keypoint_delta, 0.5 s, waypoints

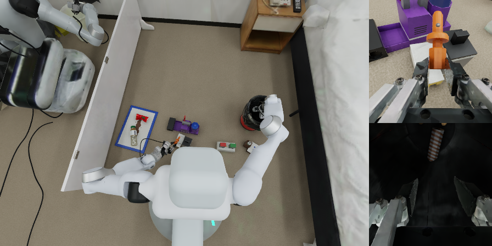R 599 1313 560, 4 97 25, -100 6 -5, 51. L -66 1357 294, 61 56 56, 74 -15 -65, 22. Camera 1491, 0 95 32, 100 0 0

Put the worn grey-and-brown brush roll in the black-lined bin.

R501497501506499500497501499 L500500500484503514516496486
